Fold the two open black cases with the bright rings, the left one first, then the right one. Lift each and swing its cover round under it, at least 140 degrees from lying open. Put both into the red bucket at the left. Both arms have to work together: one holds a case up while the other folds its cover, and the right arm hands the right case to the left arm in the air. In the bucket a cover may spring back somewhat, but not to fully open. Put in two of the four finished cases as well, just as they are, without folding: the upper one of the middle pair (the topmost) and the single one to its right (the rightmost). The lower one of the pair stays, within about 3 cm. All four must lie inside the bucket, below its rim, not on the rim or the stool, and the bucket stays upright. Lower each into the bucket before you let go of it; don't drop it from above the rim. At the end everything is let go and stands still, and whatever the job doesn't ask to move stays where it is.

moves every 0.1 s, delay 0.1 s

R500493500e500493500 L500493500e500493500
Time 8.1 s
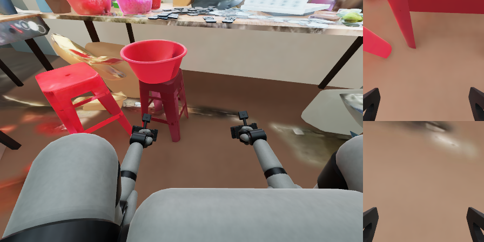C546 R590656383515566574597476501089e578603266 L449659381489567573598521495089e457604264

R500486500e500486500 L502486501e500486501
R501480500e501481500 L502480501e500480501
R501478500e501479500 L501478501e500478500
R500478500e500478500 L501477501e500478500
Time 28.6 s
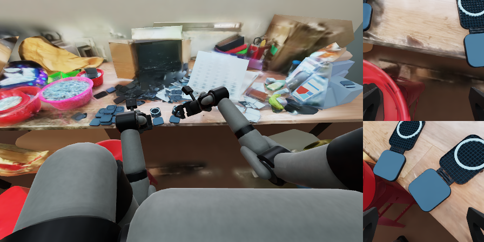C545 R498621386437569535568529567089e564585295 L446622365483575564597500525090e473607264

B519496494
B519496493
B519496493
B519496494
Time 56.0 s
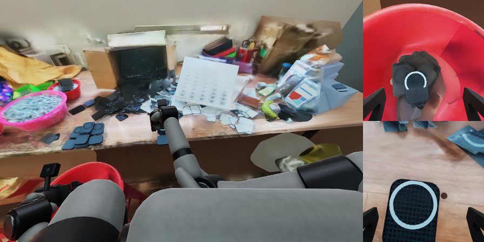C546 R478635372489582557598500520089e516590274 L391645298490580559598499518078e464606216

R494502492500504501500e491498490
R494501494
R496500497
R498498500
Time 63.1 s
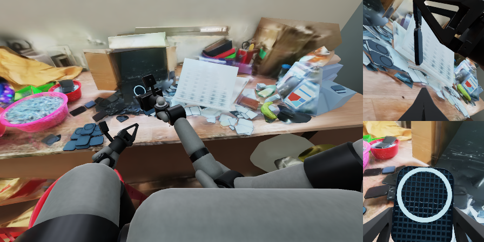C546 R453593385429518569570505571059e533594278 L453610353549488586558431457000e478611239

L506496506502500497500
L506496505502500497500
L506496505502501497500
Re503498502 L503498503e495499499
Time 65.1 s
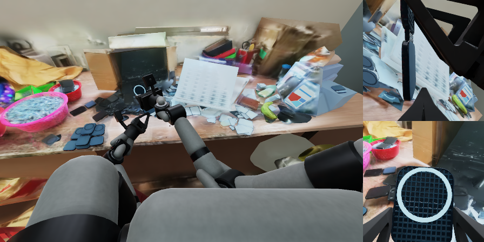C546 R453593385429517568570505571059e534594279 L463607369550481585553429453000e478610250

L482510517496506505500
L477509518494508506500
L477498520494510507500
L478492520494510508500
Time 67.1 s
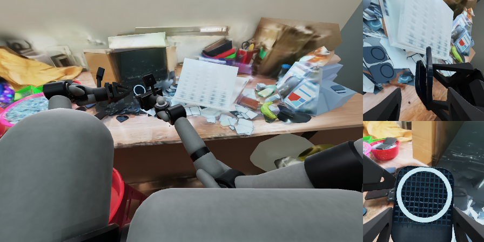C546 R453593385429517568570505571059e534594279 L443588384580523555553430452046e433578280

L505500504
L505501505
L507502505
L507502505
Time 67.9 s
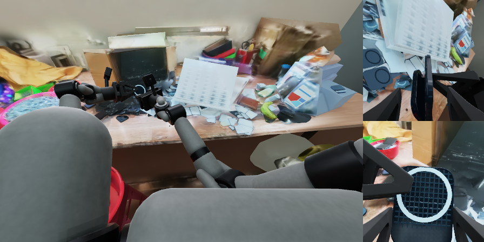C546 R453593385429517568570505571059e534594279 L448589387580523555553429453046e436579282

hold
L500499500500499500460
L499500500500499500460
L500500500500500500470
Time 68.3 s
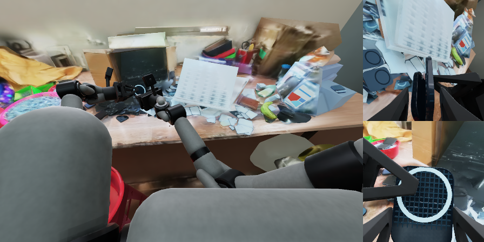C546 R453593385429517568570505571060e534594279 L449590388580524556553430453021e437579283

L501498500500501500490
L500497499500500499492
L501497499500500499492
L500499499500500500492
hold
L501498500
L501497500
L501497500
hold
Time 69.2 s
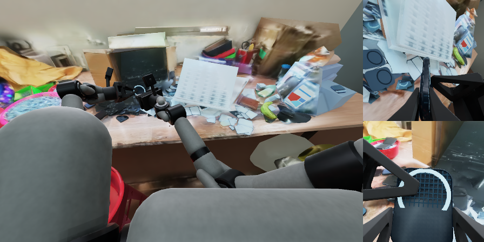C546 R453593385429517568570505571059e534594279 L449590388579524556554430453009e437579283

hold
hold
R500499500500500500527
R500500500500500500527
R500499500500500500523
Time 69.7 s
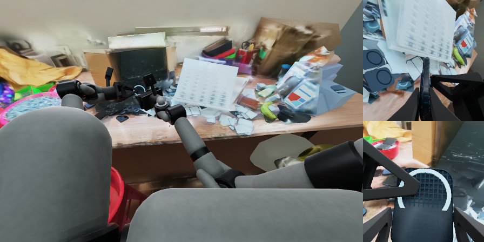C546 R453593385429517568570505571071e534594279 L449590388580524556554430453009e437579283

L498501500
L498501500
L498500500
L498500500
R511497490
R521494479
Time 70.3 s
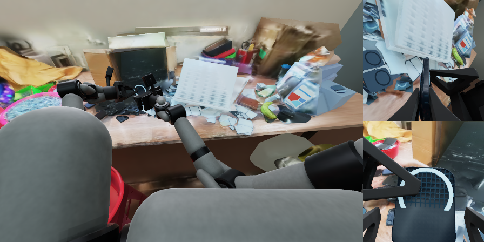C546 R454593385429517569570504571084e534594278 L449589388580524556554430453009e437580283

R518493482
R513501485 L492505488
R515499486 L485510477499499501492
R517494486 L481515470497499502492
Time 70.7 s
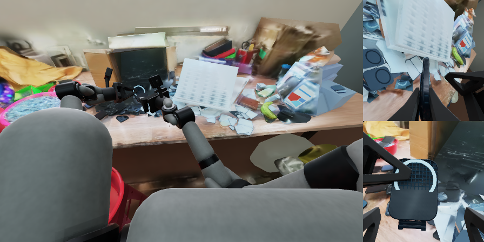C546 R462591379430518570571504570084e539599273 L447590386579524556554430453009e436581281

R509496490 L489511479
R508498493 L490509480499500501492
R511497494 L487510474499499501492
R516495495 L482512470
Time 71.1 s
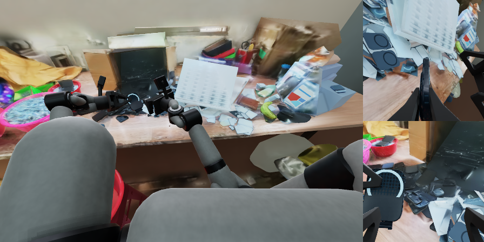C546 R467590376430517569571504571084e543601270 L441595377578526557556431455009e434585272

R510497495 L489512479
R511499498 L490511480498499501492
R513498498 L487509475
R518496499 L482509471499499502492
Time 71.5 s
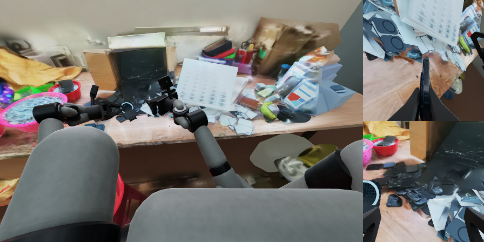C546 R471589375429517569570504571084e546602268 L436599367577528558558430457009e432588264

R511498499 L490512479
R504499499 L491510480498500501492
L488508476
L482509471500499502492
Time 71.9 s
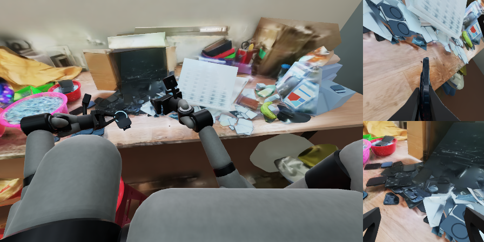C546 R475589375430517569570503571084e548603268 L430604358575531558559430460009e430590256

R500498499 L490511480
R500498499 L491511480498499501492e496498481
R501498499 L487510476499499502492e495497477
R501498500 L481514472498498505492
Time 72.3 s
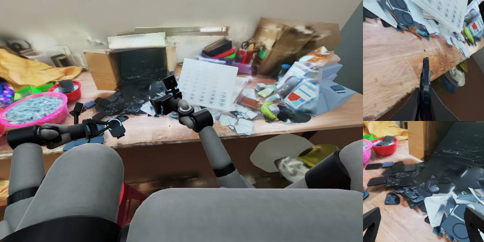C546 R475589374429517569570504571084e548603267 L424608349574532559561430462009e429591248

L490513481497499502492
L491511481498499502492
L486512477498498503492
L483516472497497504492
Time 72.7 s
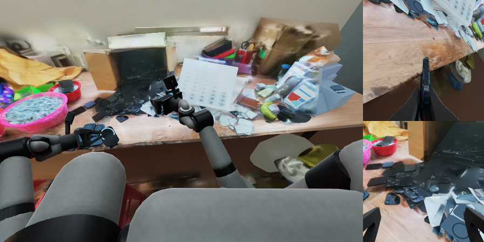C546 R475589374429517569570504571084e548603267 L418613340571536561565432466009e429591240

L492514481497499502492
L491513482498499503492
L487515479498498504492
L483518473496496505492
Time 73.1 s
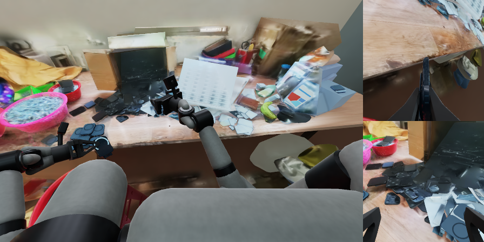C546 R475589374429517568570504571084e548603267 L413619331567541562569434470009e430592233

L492515481497498503492
L491514483497498503492
L488517480496497505492
L484520475496495506492
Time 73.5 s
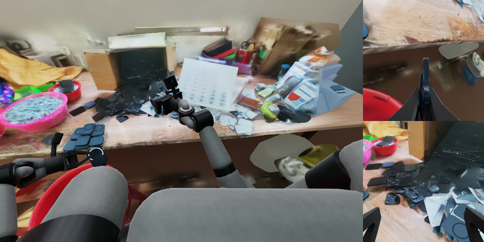C546 R475589374429517568570504571084e548603267 L408626323562548562573436476009e431592227

L491516482497497503492
L490517483496496504492
L485519480496495506492
L482523476495494507492
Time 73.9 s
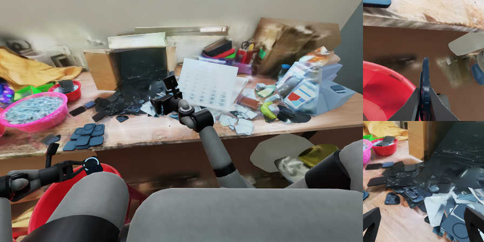C546 R475589374429517568570504571084e548603267 L403632315556554563578440483009e433592223

L490518482496496504492
L489517484496494503492
L484521482495492504492
L481526478494491504492
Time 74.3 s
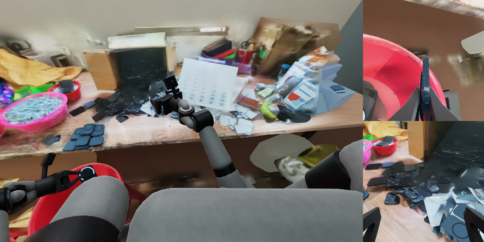C546 R475589374429517568570504571084e548603267 L400639309549560563582443491009e436593219

L488519483495494503492
L489519487495493502492
L486525487494490501492
L486526486493489500492e509508509
